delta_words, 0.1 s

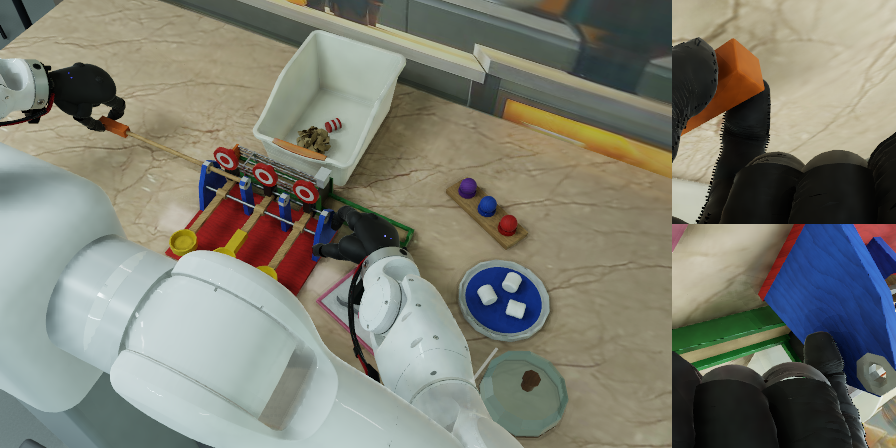R -8 904 613, -80 52 30, -45 -20 -87, 52, tips -39 -111 199, -29 -176 194, -18 -125 116, -7 -127 104, 11 -118 94. L -421 877 860, 26 95 -14, 48 0 88, 15, tips -5 143 202, -5 159 188, -20 130 109, -8 128 98, 9 125 91. Camera 964, 0 81 59, 100 0 0

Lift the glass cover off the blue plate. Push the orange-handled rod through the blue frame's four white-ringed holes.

R tipaway 0 open 3t500500500i500500500r500500500 L right 5 down 1 near 3 tipaway 0 close 15t500500500i500500500
